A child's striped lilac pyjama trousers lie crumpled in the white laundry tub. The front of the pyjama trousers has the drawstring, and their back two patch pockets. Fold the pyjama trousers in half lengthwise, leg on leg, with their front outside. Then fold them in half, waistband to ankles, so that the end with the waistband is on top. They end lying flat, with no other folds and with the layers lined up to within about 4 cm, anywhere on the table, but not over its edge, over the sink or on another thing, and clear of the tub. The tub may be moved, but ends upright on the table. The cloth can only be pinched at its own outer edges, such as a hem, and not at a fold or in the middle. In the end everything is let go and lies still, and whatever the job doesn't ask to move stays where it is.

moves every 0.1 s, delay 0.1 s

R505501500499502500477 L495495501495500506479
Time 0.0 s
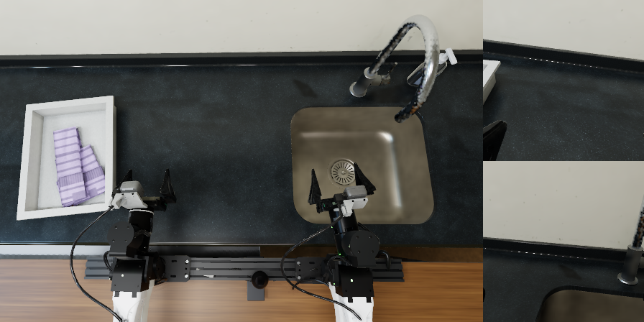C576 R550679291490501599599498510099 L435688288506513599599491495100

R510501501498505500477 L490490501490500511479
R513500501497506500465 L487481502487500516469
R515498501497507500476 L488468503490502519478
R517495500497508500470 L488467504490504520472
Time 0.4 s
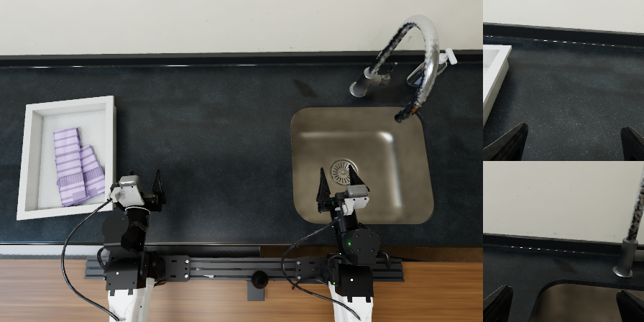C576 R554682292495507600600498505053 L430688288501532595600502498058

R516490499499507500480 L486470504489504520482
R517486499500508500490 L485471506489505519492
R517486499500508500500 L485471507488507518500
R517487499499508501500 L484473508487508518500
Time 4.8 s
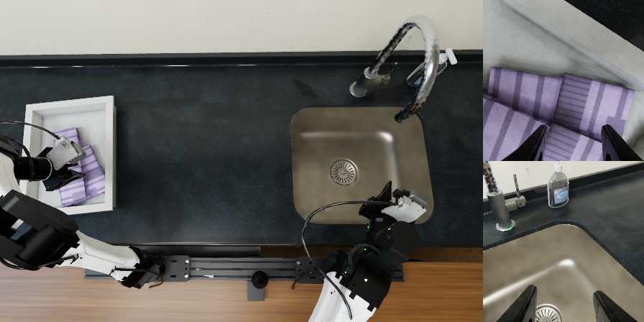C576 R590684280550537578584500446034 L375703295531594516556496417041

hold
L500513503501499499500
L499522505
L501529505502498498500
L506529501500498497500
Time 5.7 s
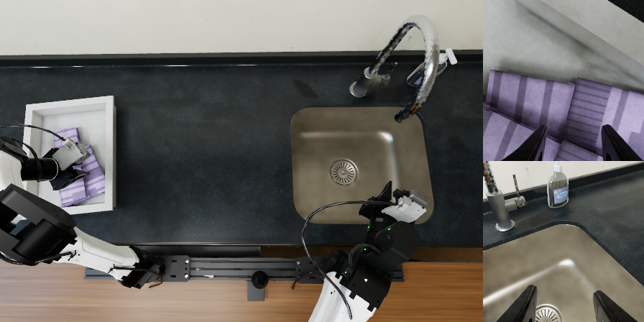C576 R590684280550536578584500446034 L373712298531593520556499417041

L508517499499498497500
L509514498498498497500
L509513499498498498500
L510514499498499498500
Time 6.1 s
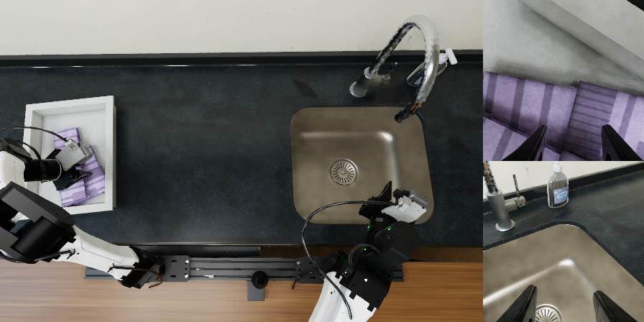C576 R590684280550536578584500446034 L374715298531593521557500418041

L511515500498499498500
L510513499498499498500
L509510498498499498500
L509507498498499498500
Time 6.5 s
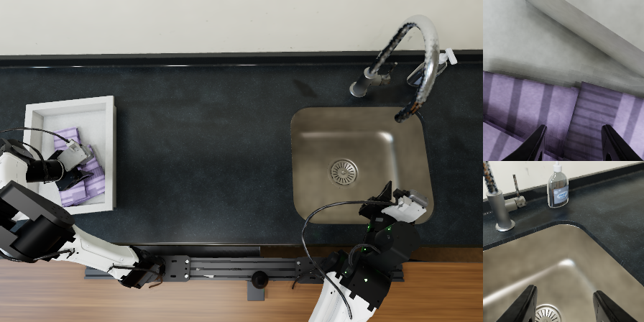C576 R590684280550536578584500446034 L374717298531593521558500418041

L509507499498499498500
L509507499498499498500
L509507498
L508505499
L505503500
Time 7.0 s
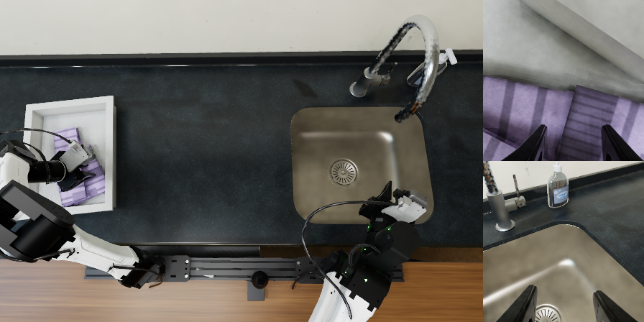C576 R590684280550536578584500446034 L375718297532593520558497419041

L502501501
hold
L500500500500500500460
L500500500500501500460
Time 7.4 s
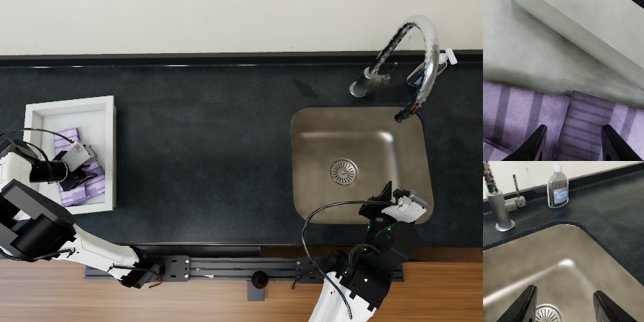C576 R590684280550536578584500446034 L376718298532593520559497419028

L500500500500501500486
L500500500500501500489
L500500500500501500489
L500500500500501500489
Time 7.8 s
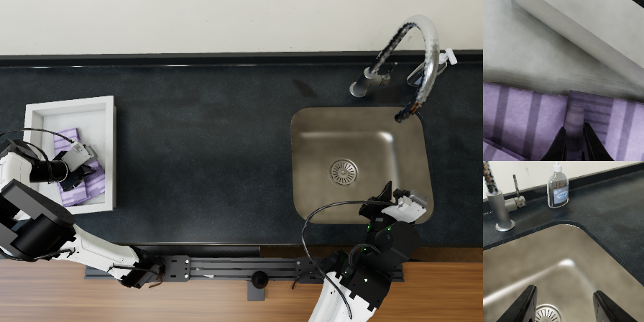C576 R590683280550536578584500446034 L376719298532593520558497419012

hold
hold
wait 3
L503484501504495498490
L506470501507491496490
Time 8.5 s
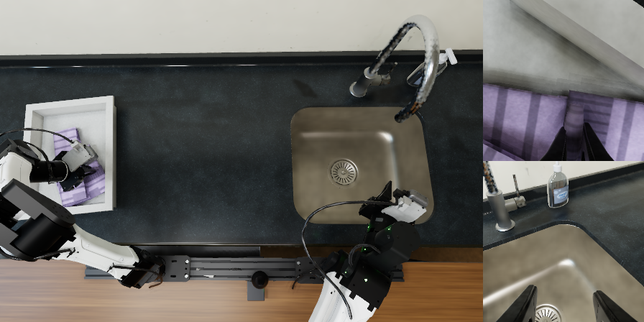C576 R590683280550536578584500446034 L376719298532593520558497419012

L508460502510488495490
L512449503512485493490
L515445502513483490490
L516450502512483489490
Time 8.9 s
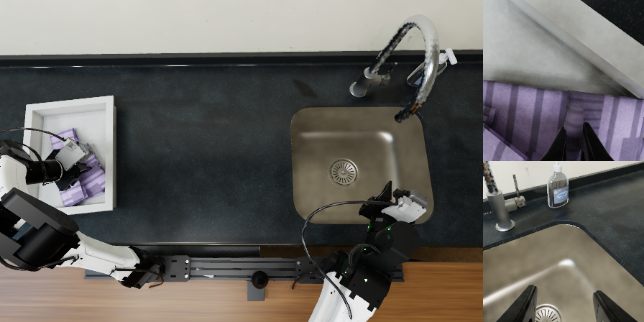C576 R590683280550536578584500446034 L377707298531590531565503424012

L517451502513483489490
L517449501513483489490
L514450500513483490490
L513448500513483490490
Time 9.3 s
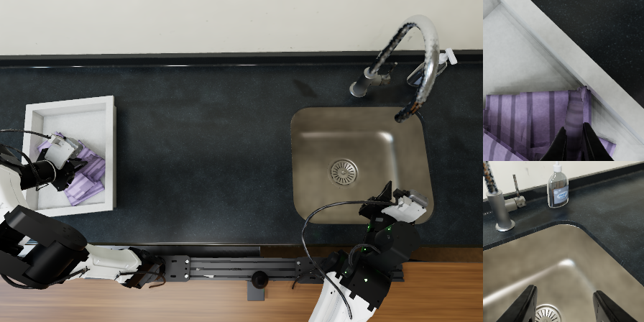C576 R590683280550536578584500446034 L381695299533583545576505435012

L513448499513483490490
L513451499512484490490
L512450498512483490490
L512449498512483490490
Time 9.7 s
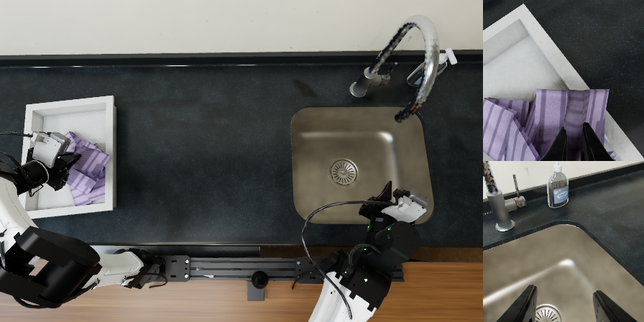C576 R590683280550536578584500446034 L384683299532575557583507445012

L511452496511483490490
L512450497511483490490
L511450497511483489490
L510453497511484490490
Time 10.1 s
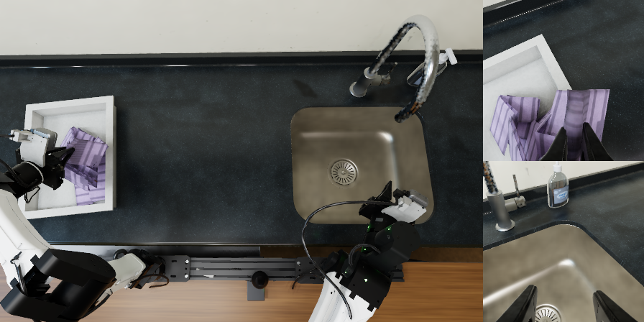C576 R590683280550536578584500446034 L388669299527566570592505460012

L510451497512484490490
L511450497512483489490
L511453496511484489490
L517455496511486489490
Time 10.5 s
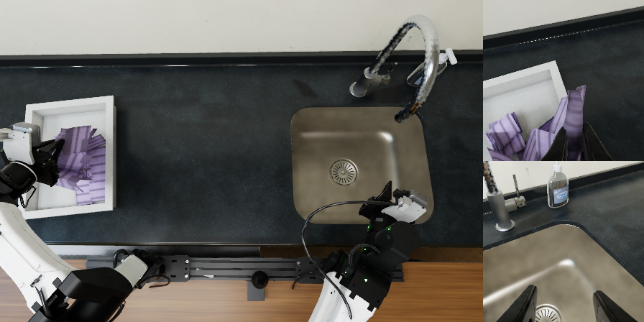C576 R590683280550536578584500446034 L391655299519556581597503475012

L523456497511488489490
L525460497509489489490
L532464497508494490490
L534469497506497492490
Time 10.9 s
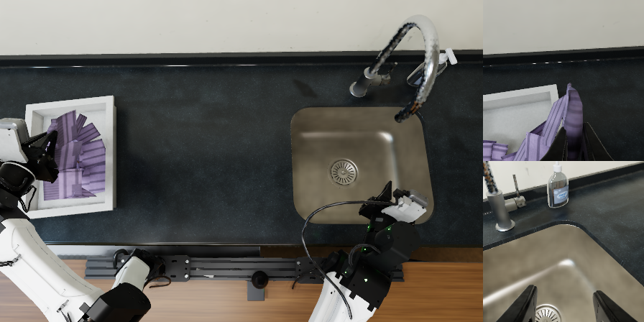C576 R590683280550536578584500446034 L398643299515545588599498484012

L536470497506499495490
L525476496505498497490
L525475496505498498490
L528474497505499499490
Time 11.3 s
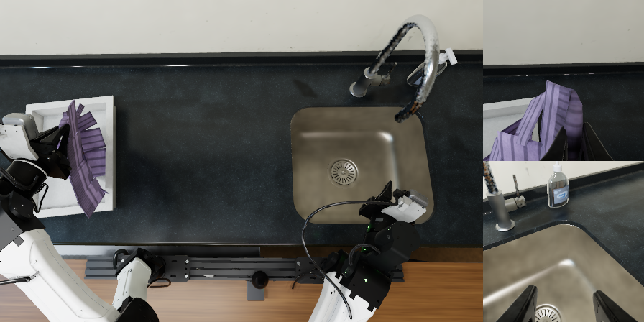C576 R590683280550536578584500446034 L408637300520541589598494481012

L534469497506500499490
L525470495507498500490
L525467495508497501490
L527465496508497501490
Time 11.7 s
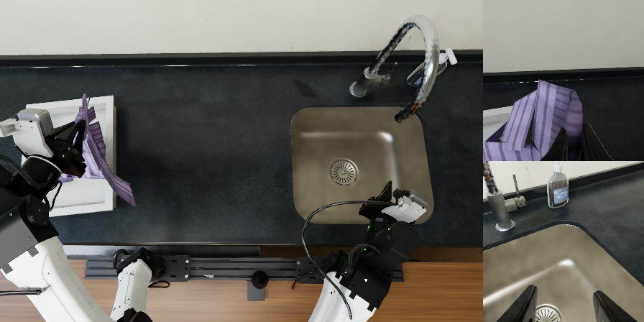C576 R590683280550536578584500446034 L419633301525538589597492476012

L532462496508498500490
L521465495508496500490
L519465494508495500490
L522465495508496500490
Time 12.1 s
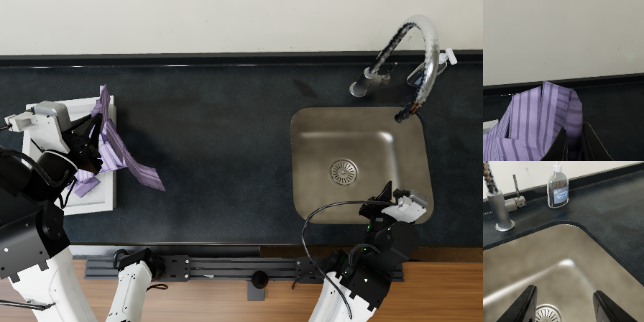C576 R590683280550536578584500446034 L430627301530535589595492471012

L528460495509496500490
L518464494509495500490
L515464494510493499490
L517463495510494499490
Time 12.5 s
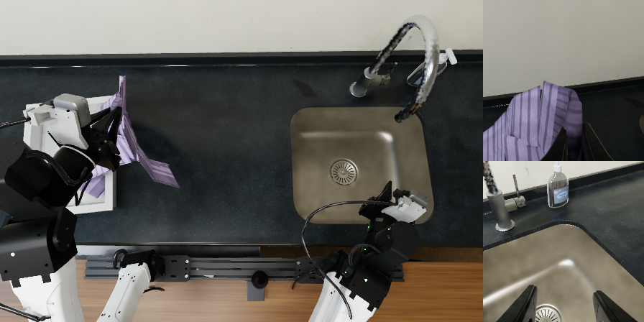C576 R590683280550536578584500446034 L441620302534531589594494467012

L523459495510495498490
L513464496509493498490
L511466498509493498490
L514466499508493497490
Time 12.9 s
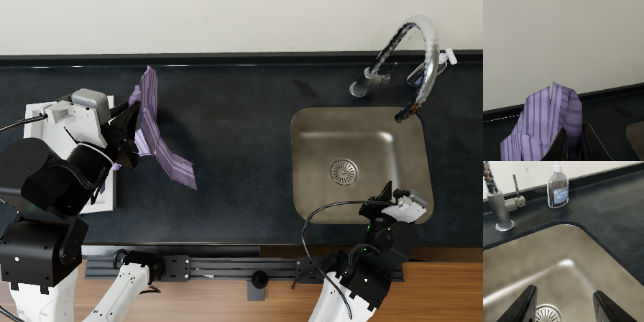C576 R590683280550536578584500446034 L453614302538527589592495462012

L520461499510494497490
L510465498509493496490
L509467498509492496490
L514466497509493496490
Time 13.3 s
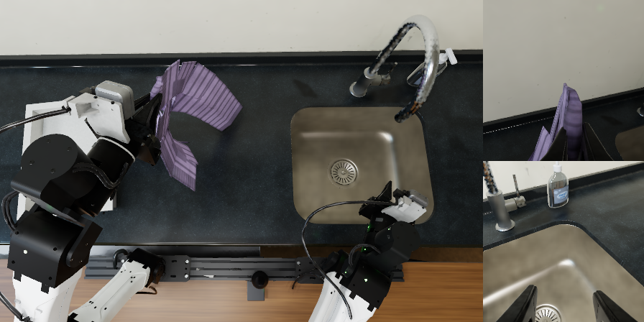C576 R590683280550536578584500446034 L464608302541522589591497459012

L521464496510495496490
L508470497508493496490
L508473497507493495490
L514472495507494495490
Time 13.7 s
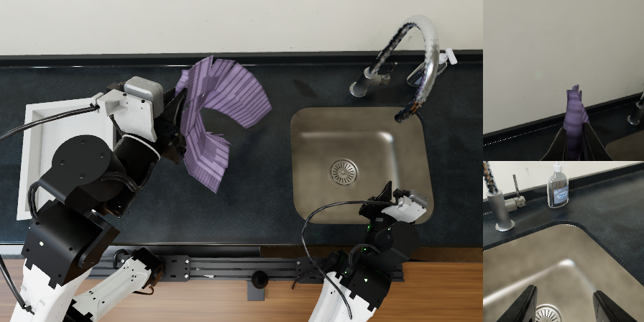C576 R590683280550536578584500446034 L475603302543518588590499456012

L522471494507496495490
L509476497505494495490
L508479497504494495490
L513478494504495494490
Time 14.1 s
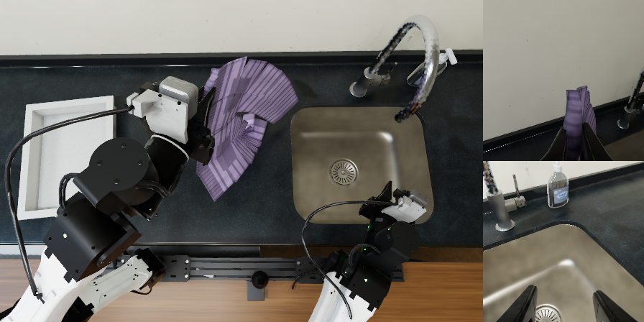C576 R590683280550536578584500446034 L486601301546517587588501453012

L522478492504497494490
L511481495503495495490
L511484496503495495490
L515484494503495494490
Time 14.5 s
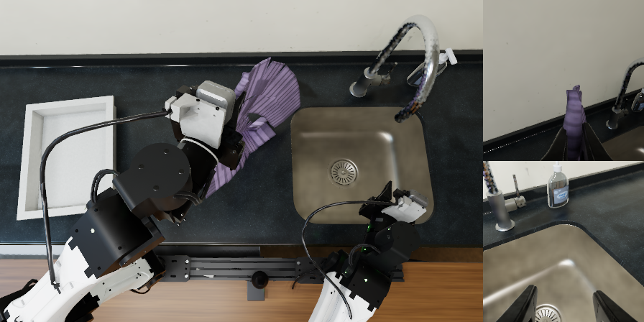C576 R590683280550536578584500446034 L497601298549516585586501450012

L523484491503497494490
L514486495502496494490
L513486496502496494490
L516484495502496493490
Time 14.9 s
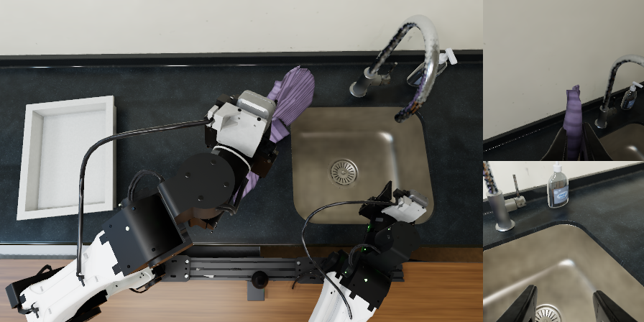C576 R590683280550536578584500446034 L509603296552517584585502447012

L524483493502497493490
L515485496502496494490
L515486497502497494490
L517484496502497494490
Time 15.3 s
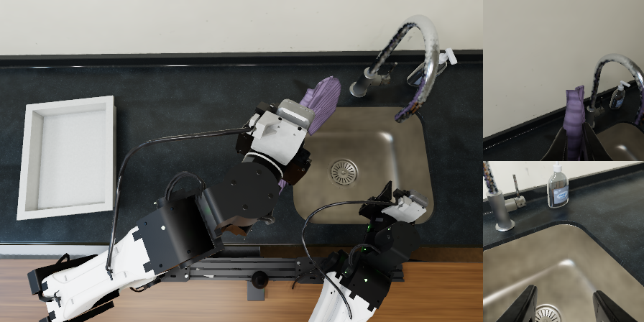C576 R590683280550536578584500446034 L521604293555517582583502444011

L524483494502498493490
L517485496501497494490
L517487497501497494490
L519484496501497494490
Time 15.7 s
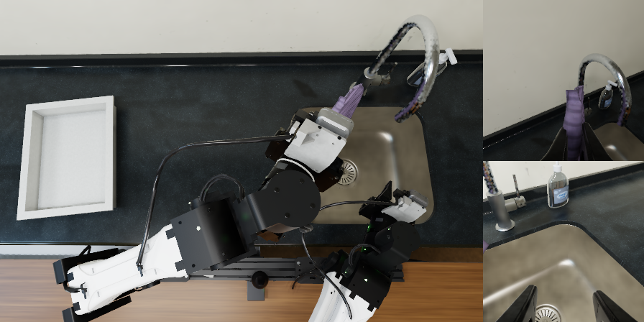C576 R590683280550536578584500446034 L532605290558517579580502441011

L525485494501498494490
L516487497501498495490
L508498503500497496490
L501502508500496495490
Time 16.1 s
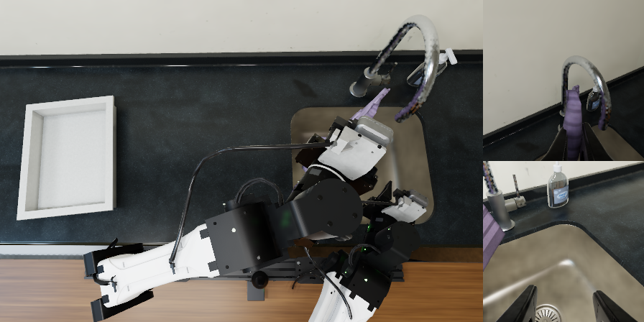C576 R590683280550536578584500446034 L543606288561517578578502438011

L487506513501494494490
L474518519500493497490
L463516520500492498490
R487497507503495502500 L452497522499492495490
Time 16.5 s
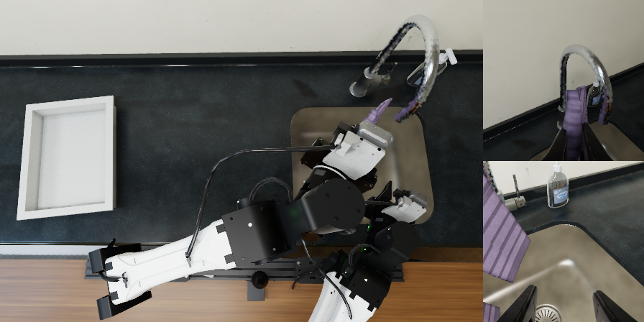C576 R590683280550536578584500446034 L544618292559519579580503440011

R473494515506489504500 L448483520499493494490
R472493515507489505500 L454478515499494493490
R471491514509489507500 L457482514498495495490
R468491515510489508500 L460487514497495497490
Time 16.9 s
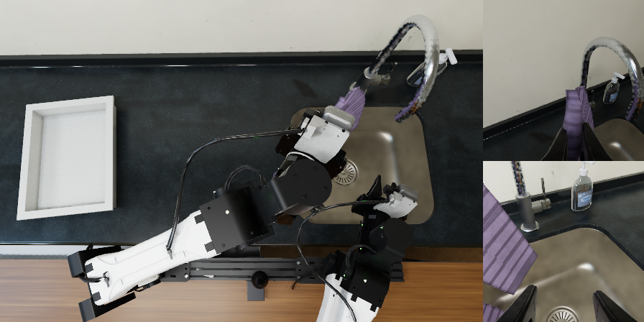C576 R581681285538534586591505458034 L533617297555520581582502443011

R471493513509490507500 L464489513497495497490
R470497511508490509500 L464486512498495496490
R468499510507489510500 L462485512498495496490
R471504508505490510500 L464484510499495496490
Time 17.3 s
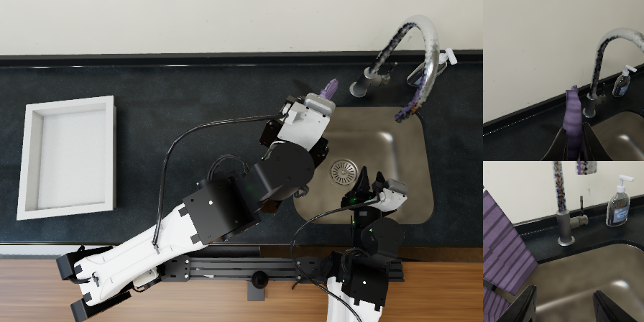C576 R569675290521524595596514475034 L526619302552526581584502445011

R470506505503489511500 L465483510499496495490
R466506504503488512500 L465484510498496496490
R469505503503489511500 L467485508499496496490
R467505501503489511500 L469482507499495495490
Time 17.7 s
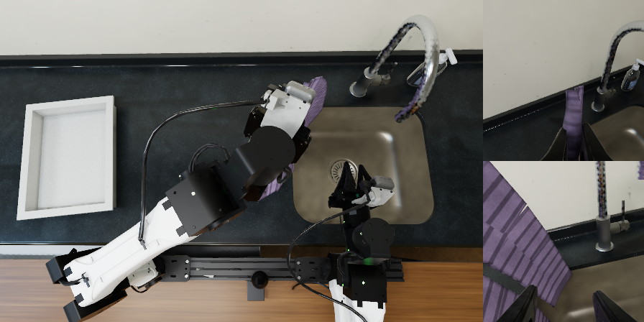C576 R557673292504520598597523492034 L520620306550531581585502447011

R465504500503488512500 L468479506500495495490
R471505499502490510500 L470478506500495495490
R471506496501490511500 L472473505502496493490
R467505494500488512500 L472470504503496493490
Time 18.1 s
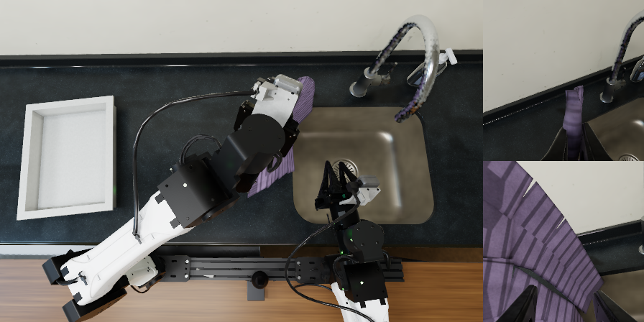C576 R545670292488514598594532507034 L516623308548536580585502448011

R472505494500490511500 L474470502504496493490
R472505492499489512500 L475470501504496493490
R468505490499487513500 L476470501504496493490
R473505491499489511500 L477471500504496494490
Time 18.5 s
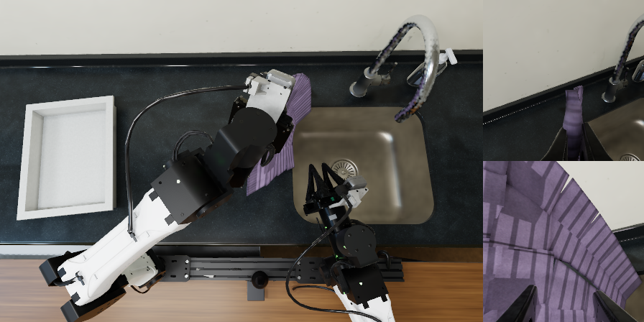C576 R535668289473509596589540521034 L514623309548536580586501448011

R472506488498489511500 L477472500504496494490
R469505486498487512500 L477471500504496494490
R476506488498490510500 L477471500504496494490
R477506485496489511500 L478470499504496494490
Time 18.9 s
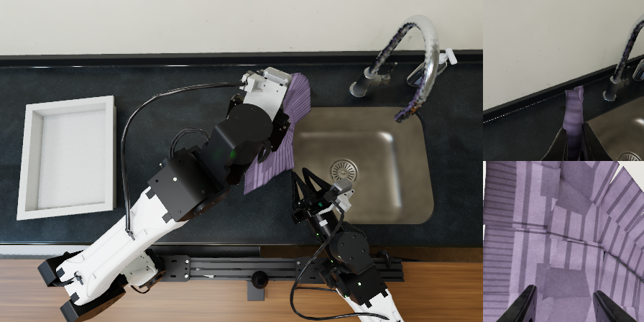C576 R523664284455503589578550538034 L512623310548538579586500448011

R473505481495487512500 L480469498505496494490
R478505485496489510500 L481469498505496493490
R480506484495490510500 L481470498505496493490
R481507484495490509500 L481470498505496493490
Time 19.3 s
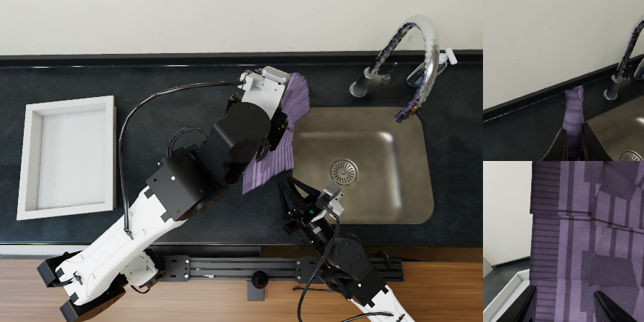C576 R515662278443499582567558547034 L511622310548538579586500448011

R480506482495489510500 L483473498505496494490
R488508489495493507500 L489482499503497496490
R490510491495495505500 L495493502501497498490
R490509491496495505500 L499502504
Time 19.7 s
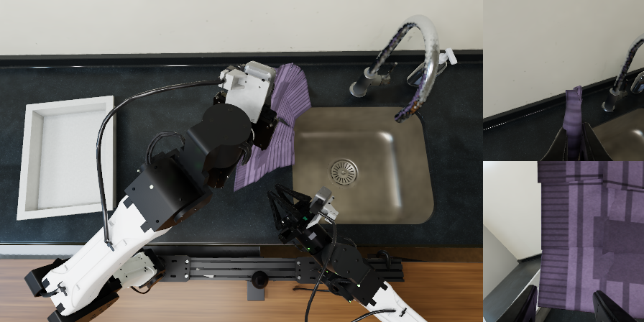C576 R509660273435495576556564553034 L507614309548531582587497450011

R490509491497494505500 L500506504
R491511493496496503500 L501506503
R492512494496496502500 L502506503
R492511494496496502500 L503506502
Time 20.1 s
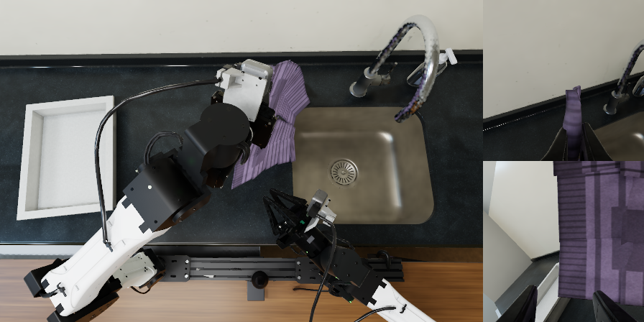C576 R506658269430491571549567556034 L507614309547531583587496452011

R492512496496496502500 L503506502
R491514495496496501500 L503505502
R492515496496497500500 L503505502
R494515497496498499500 L502504501
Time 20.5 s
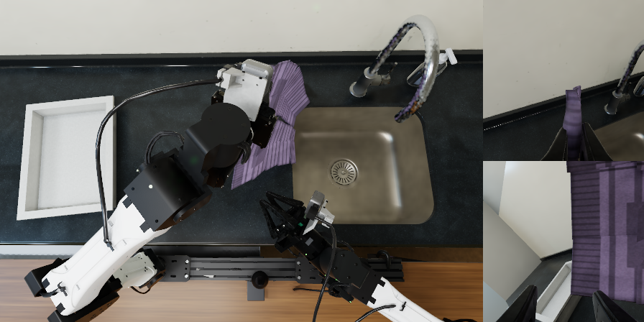C576 R504657267428489569545568558034 L507615310547531583588497452011

R497515500496499499500 L501502500
R498514501497500499500
R498514501497500499500
R498515501497500498500
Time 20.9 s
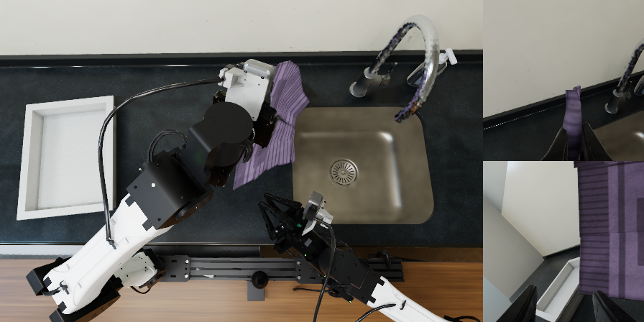C576 R504658267428490568544569557034 L507615310547532583588497452011

R498512500497500499500
R499507500
R499504500
hold
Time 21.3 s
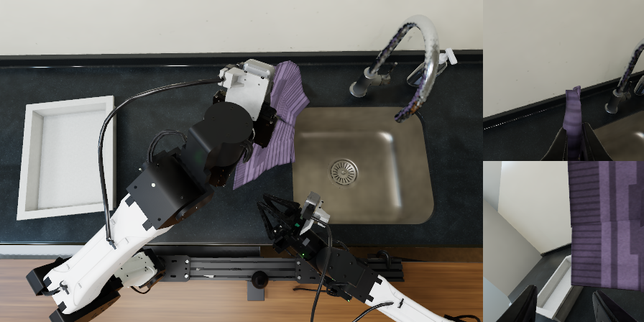C576 R503661267428492569545570556034 L507615310547532583588497452011

hold
hold
hold
hold
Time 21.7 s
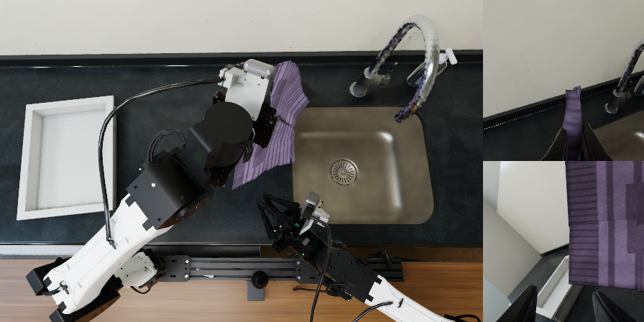C576 R503661267428492569545570555034 L507615310547532583588497452011

hold
hold
hold
hold
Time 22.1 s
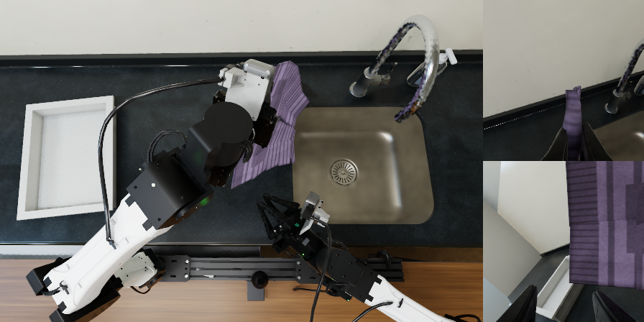C576 R503661267428492569545570555034 L507615310547532583588497452011

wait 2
R494499507497503494500
R488499515494506489500
R485492520493509487500
R487482522494511489500
R489479522495512490500
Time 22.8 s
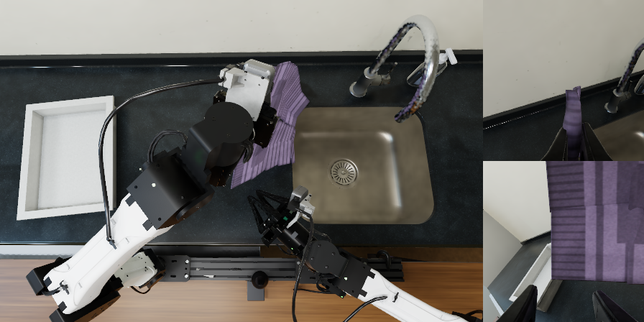C576 R498666271431510572557567547034 L507616310547532583588497452011

R491480521496511491500
R494480518498510494500
R495481515499508498500
R496482512500506500500
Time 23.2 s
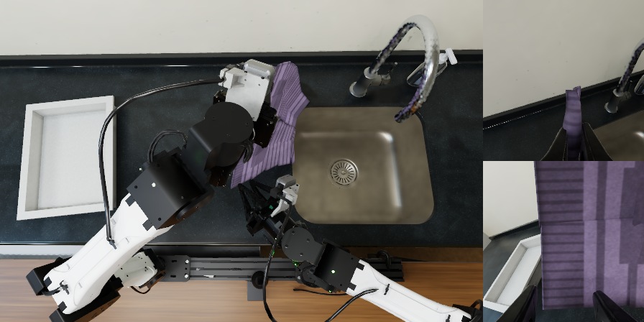C576 R494665278441524577571560536034 L507616310547532583588497452011

R496484510500504500500
R497484508500503501500
R497485508500502502500
R498484509501502503500
